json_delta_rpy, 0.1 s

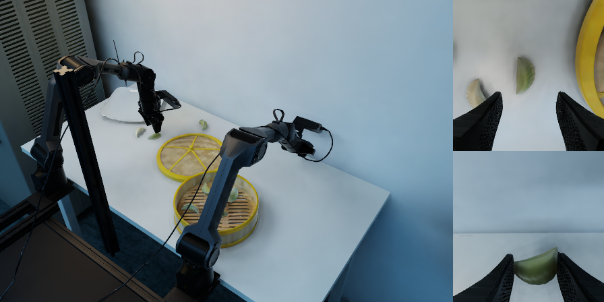R 597 -271 53, 64 -3 -77, -2 -100 2, 41. L 395 237 62, 6 -1 -100, -27 -96 -1, 53. Camera -473 -721 978, 63 45 -63, 58 -81 0

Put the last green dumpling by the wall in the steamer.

{"right": {"position": {"x": 0.2, "y": -0.2, "z": -0.5}, "rotation": {"roll": -0.1, "pitch": 0.0, "yaw": -0.1}, "grip": 0.36}}
